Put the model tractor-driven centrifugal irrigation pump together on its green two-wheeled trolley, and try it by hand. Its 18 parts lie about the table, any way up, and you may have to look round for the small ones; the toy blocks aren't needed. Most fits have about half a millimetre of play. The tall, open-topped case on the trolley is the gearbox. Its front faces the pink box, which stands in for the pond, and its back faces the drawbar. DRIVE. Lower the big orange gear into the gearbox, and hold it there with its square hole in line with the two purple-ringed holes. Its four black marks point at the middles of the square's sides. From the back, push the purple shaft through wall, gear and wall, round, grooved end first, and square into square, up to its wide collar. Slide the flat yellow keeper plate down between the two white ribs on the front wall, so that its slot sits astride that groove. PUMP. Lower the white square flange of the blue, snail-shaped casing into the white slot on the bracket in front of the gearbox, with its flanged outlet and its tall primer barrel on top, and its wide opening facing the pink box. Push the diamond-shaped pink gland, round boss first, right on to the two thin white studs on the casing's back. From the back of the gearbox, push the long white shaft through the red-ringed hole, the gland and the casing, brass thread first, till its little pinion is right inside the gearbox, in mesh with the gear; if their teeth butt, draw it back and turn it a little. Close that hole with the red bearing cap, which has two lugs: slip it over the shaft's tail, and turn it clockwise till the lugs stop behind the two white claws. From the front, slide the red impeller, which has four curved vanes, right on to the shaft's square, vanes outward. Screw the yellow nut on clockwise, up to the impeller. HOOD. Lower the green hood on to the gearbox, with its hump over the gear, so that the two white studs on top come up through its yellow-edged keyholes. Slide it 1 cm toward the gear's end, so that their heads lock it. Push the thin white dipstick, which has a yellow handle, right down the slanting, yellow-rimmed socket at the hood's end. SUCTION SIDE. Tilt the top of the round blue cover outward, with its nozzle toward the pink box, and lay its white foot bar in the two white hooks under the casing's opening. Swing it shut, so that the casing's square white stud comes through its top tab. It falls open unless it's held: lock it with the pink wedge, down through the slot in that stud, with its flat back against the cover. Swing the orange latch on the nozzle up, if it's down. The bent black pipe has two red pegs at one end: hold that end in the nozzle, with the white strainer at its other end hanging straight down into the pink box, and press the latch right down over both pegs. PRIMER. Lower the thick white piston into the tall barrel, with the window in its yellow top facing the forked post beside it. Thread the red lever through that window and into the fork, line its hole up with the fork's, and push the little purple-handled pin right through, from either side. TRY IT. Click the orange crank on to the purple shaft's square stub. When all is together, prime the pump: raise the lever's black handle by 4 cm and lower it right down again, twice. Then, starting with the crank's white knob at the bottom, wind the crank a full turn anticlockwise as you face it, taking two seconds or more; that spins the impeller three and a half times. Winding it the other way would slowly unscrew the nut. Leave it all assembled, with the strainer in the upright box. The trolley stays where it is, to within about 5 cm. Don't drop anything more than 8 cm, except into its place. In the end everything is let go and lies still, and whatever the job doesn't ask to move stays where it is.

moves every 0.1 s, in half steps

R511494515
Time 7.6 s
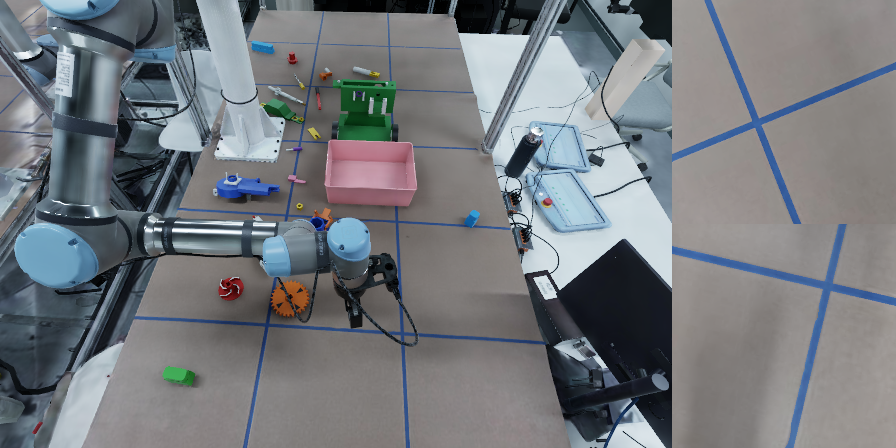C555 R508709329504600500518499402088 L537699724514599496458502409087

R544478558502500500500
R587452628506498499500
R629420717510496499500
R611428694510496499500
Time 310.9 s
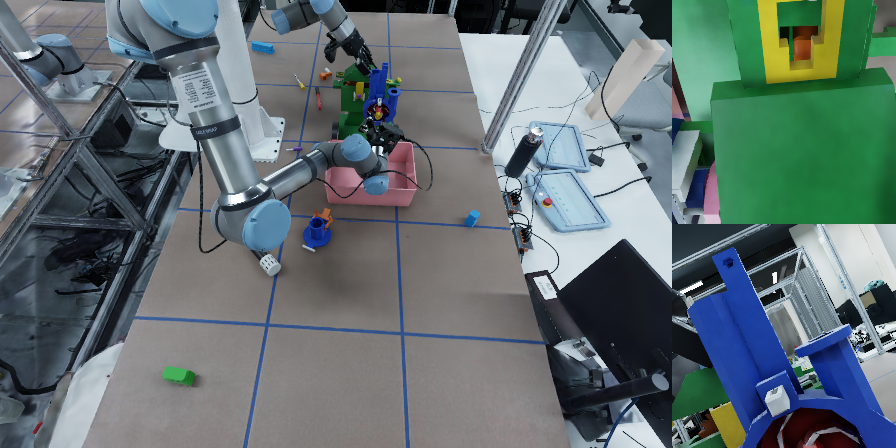C555 R533698501507499600590544494046 L532684544561579497508498600054

L493538507505502493490
L492540505505502493490
L492542505505504493490
L492542505504502496490
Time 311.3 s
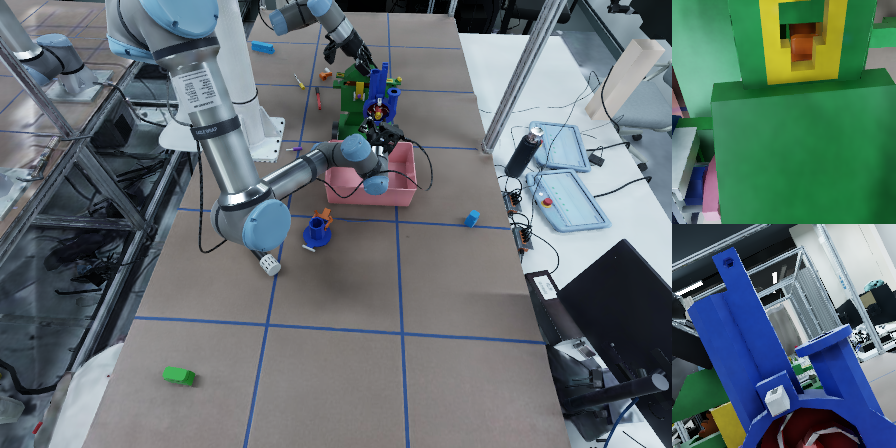C555 R533698501507499600590544494046 L532684544563577497509497600055

L490544505
L490544505
L490544505
L490544505
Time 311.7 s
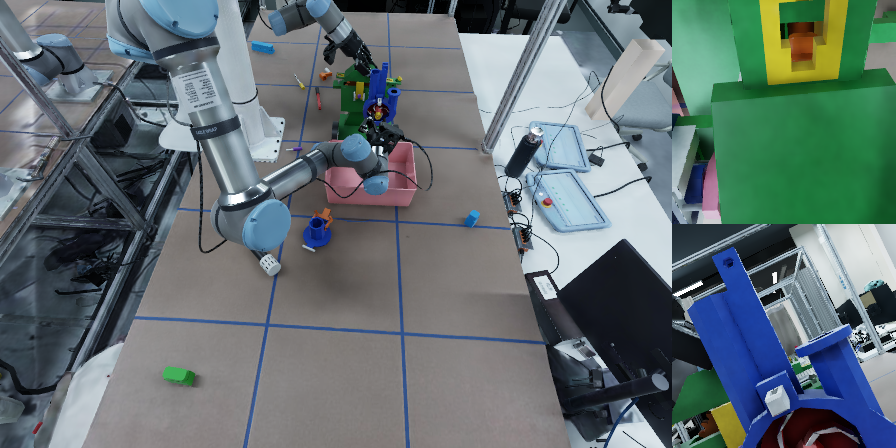C555 R533698501507499600590544494046 L532684544565576496509497599055

L490544505
L490544505
L490544505
L490544505
L490544505
L490544505
L490544505
L490544505
L490542505
L490542505
L500500500500500500490
hold
L500498500
L500496502
L500488502
L500490502
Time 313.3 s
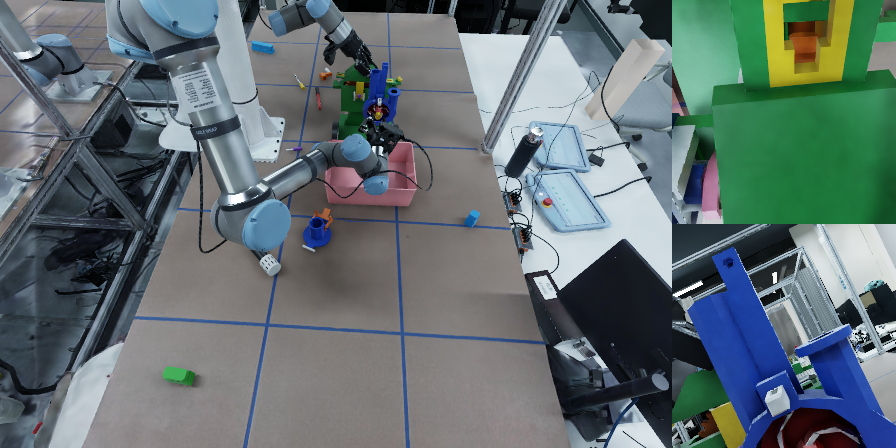C555 R533698501507499600590544494046 L532684544565576496509497600055

L500498500
L502502500
hold
hold
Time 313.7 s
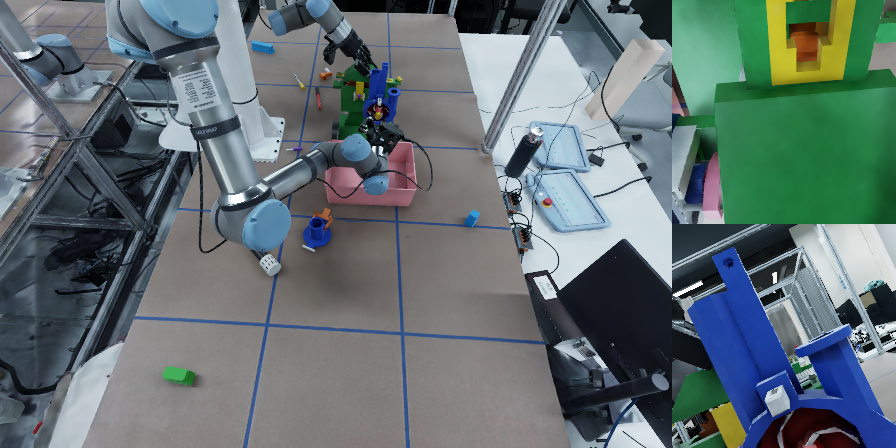C555 R533698501507499600590544494046 L532684544565576496509497599055

hold
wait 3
L498498504504500496490
L496494504507498493490
L495490507509498489490
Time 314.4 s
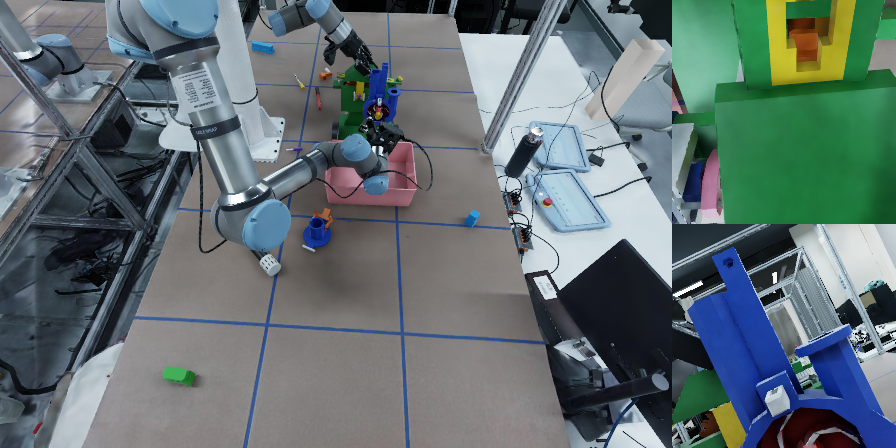C555 R533698501507499600590544494046 L532684544566575497509496599055

L491486507511498487490
L490488503509498489490
L492490501505498493490
L494492499
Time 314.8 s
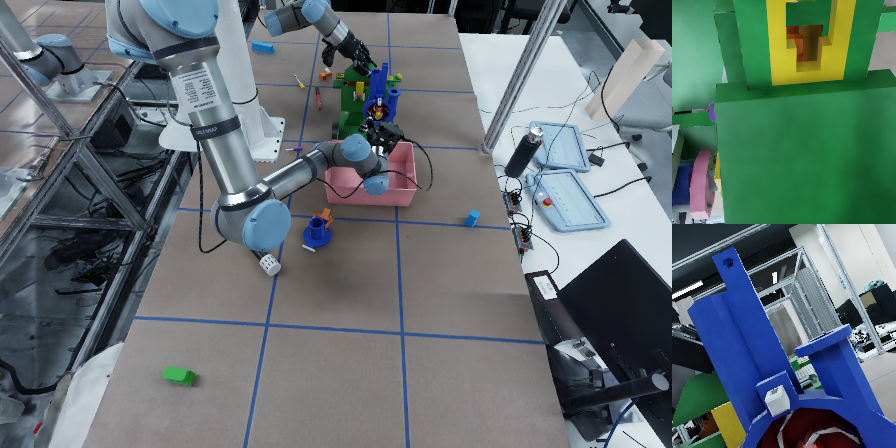C555 R533698501507499600590544494046 L532683545569572501508491599055

L498492496
L497492494
L497492494
L497494494
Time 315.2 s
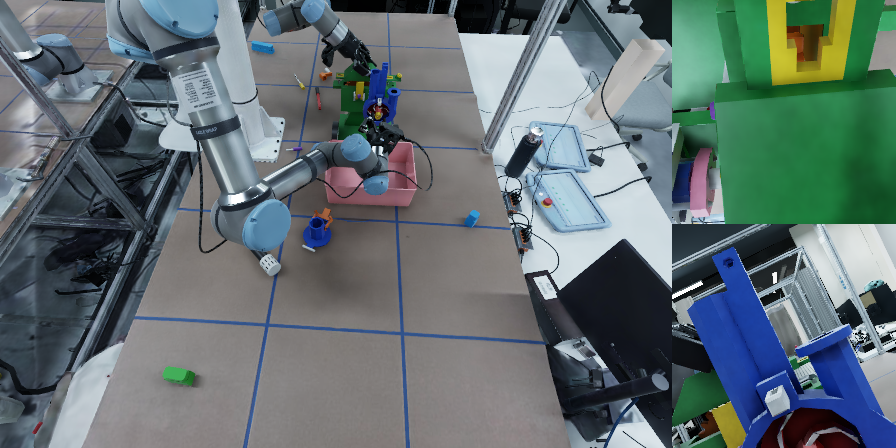C555 R533698501507499600590544494046 L532683545570572502507491599055

L498494496
hold
hold
hold
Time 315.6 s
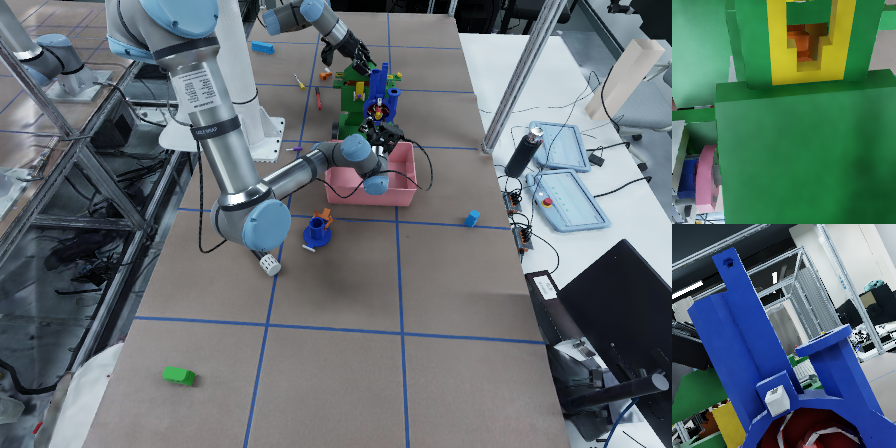C555 R533698501507499600590544494046 L531682545570571501507491599055

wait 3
L500508502
L500512502
L500516502
L500520502
L502522502
L502522502
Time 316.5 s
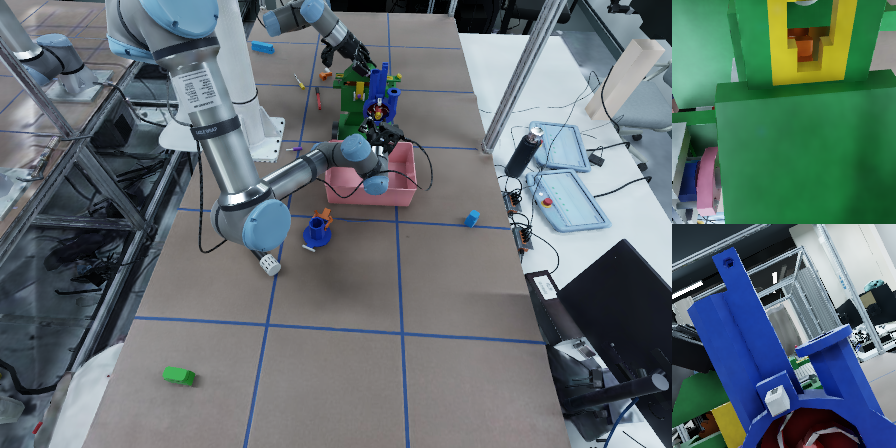C555 R533698501507499600590544494046 L531683544570571501508492599055

L500522502
L498524504
L496526504
L497526506
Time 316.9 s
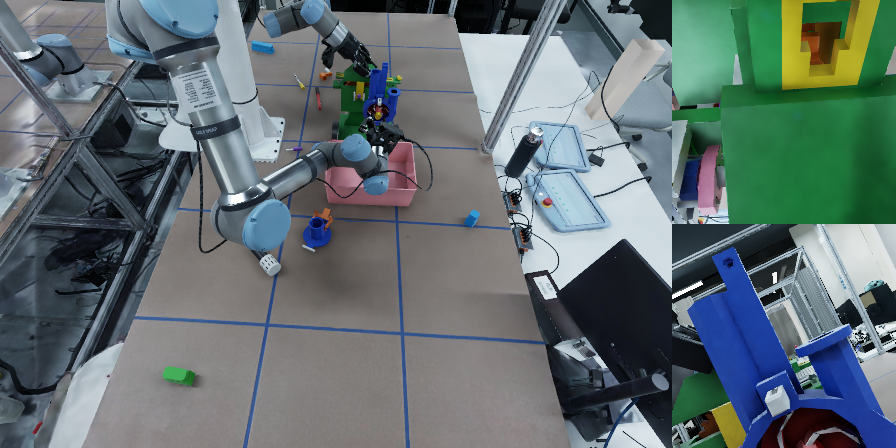C555 R533698501507499600590544494046 L532683544571571500507492599055

L497528506
L495530507
L495534507
L495534507
L495536507
L495538507
L494540505
L495542507
L495544507
L495546507
L494546505
L494546505
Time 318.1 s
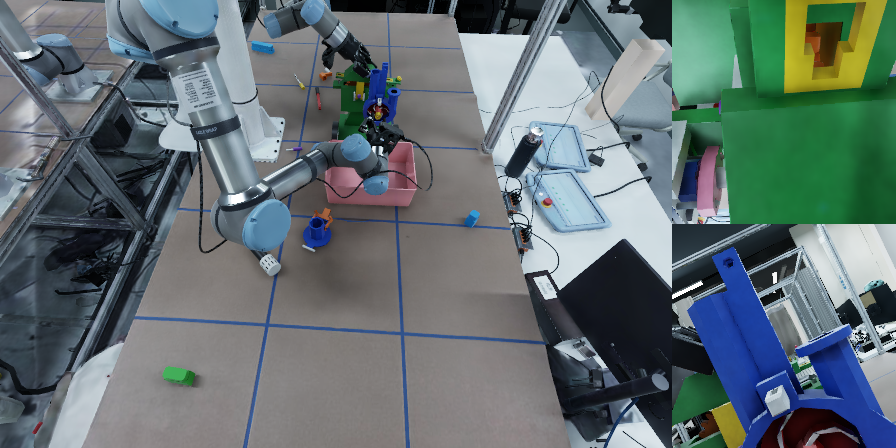C555 R533698501507499600590544494046 L532684544571571500507493599056

L494548505
L494550505
L494550505
L492548505
L493546507
L492546505
L492546505
L492546505
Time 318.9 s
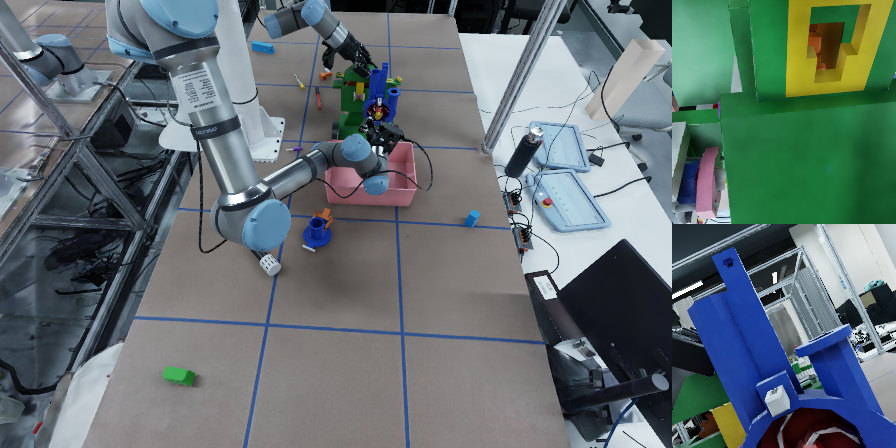C555 R533698501507499600590544494046 L532684544571571500507493599057

L492546505
L492544505
L492546505
L492546505
L492546505
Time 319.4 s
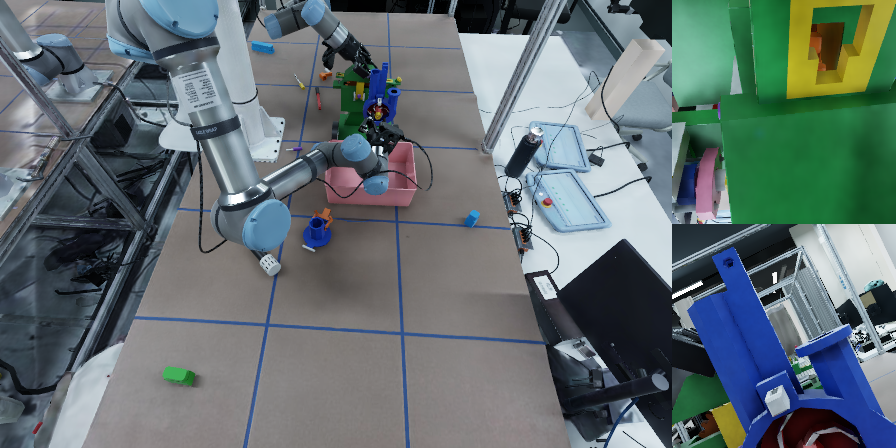C555 R533698501507499600590544494046 L532684544571571500507493599057

L492544505
L492542505
L492544505
L492544505
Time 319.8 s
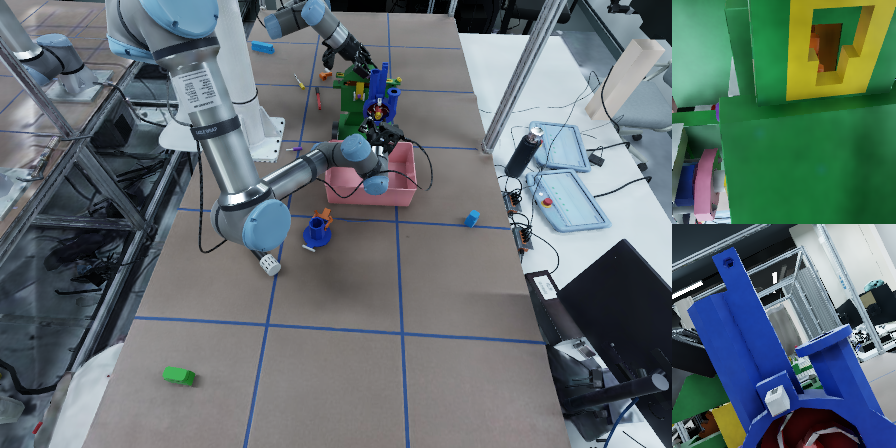C555 R533698501507499600590544494046 L532685544571571500507492599058

L492544503
L490542505
L490538505
L490538505506500503490
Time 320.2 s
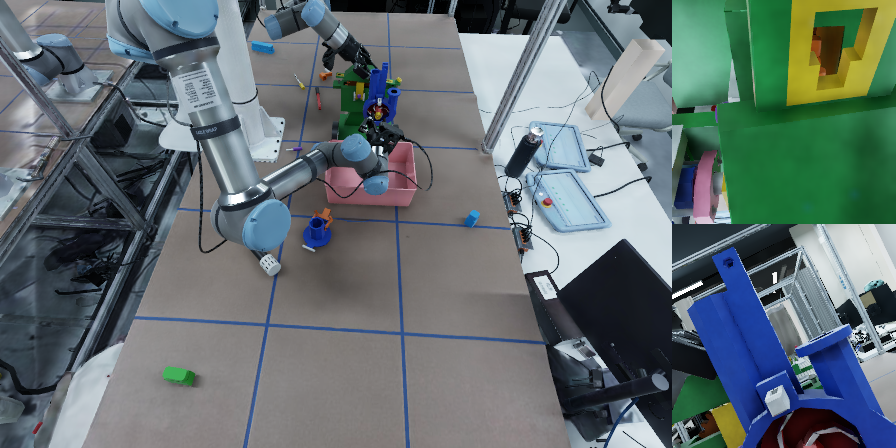C555 R533698501507499600590544494046 L533685544571571500507492599059

L490538503
L490538503
L490538505
L490538505
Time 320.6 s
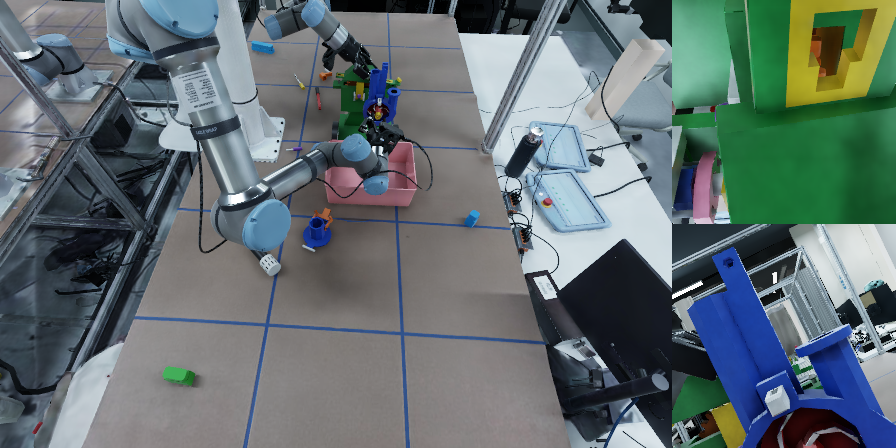C555 R533698501507499600590544494046 L533685544571571501507492599059

L490538505
L490538503
L490538503
L490536505
